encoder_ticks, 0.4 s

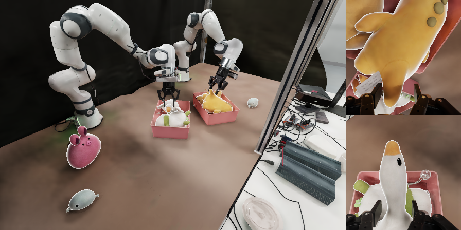R joints 7 14 41 -120 -44 119 126, 454 -194 191, 32 -34 -88, -79 -61 -6, 54. L joints -16 30 -15 -93 -27 128 -87, 587 101 214, -9 -49 -87, 96 -26 4, 58. Camera 1042 -820 724, -54 61 -58, 75 66 0
2128,2204,2518,680,1545,3399,3484,54,1868,2384,1872,986,1743,3505,1062,58

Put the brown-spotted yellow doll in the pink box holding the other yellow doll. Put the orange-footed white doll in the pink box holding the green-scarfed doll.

2136,2150,2543,713,1618,3341,3440,63,1892,2332,1881,998,1743,3433,1060,63
